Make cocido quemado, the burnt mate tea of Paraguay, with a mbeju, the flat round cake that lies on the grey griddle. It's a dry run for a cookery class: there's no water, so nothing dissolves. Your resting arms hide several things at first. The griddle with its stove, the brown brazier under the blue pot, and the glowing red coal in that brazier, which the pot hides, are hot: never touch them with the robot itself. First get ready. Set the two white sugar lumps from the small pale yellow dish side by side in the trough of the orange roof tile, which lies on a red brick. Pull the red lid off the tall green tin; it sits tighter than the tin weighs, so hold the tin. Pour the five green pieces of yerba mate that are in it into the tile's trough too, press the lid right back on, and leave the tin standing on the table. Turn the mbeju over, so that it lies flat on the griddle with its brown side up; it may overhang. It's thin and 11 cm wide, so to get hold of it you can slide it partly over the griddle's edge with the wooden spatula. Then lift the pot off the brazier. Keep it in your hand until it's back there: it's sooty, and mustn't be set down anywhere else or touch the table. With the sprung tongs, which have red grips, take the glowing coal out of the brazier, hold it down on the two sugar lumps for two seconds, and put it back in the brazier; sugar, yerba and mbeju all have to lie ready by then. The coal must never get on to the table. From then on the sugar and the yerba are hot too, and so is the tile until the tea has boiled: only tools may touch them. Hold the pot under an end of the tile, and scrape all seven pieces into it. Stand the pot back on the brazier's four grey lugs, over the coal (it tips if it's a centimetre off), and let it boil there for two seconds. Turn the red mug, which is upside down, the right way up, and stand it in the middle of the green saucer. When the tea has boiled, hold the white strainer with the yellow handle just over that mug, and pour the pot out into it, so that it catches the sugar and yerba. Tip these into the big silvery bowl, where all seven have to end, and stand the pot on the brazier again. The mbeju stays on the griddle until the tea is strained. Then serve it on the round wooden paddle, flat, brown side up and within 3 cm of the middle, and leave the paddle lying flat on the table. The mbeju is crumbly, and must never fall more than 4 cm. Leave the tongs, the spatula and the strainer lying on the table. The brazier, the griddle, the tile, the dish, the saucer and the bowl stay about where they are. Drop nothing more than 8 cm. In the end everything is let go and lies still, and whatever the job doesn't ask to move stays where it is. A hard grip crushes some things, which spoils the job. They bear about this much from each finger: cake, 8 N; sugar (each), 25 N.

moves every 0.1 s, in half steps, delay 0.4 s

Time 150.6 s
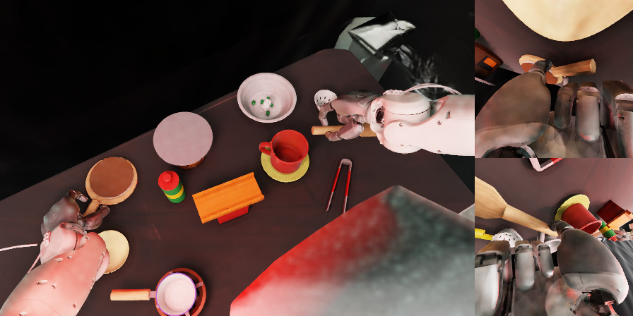C566 R560686355474596493509496400017e639594302 L413700310515592535408500538044e433604220

R499522497499500502532
R499506497499500502532
R500500500500500500524
hold
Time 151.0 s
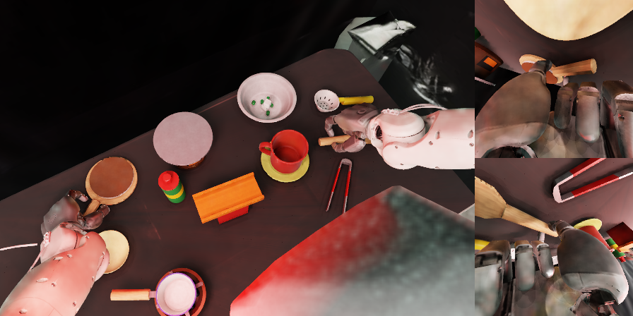C566 R565697354482598499511501401017e637597303 L413700310515592535408500538044e433603221

hold
hold
hold
hold
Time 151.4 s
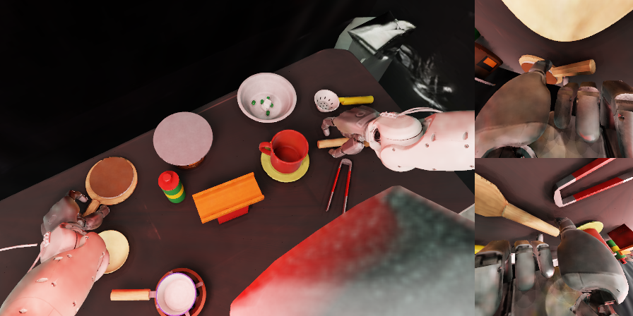C566 R565699353482598498512500401044e636597303 L413700310515593535408500538044e433602221

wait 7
R500476500 L500482500
R500452500 L500466500
R500434507 L497452498
R498426508 L498444499
R480434534 L497448501
R463448559 L498456499
R446452572 L497476498e499474502
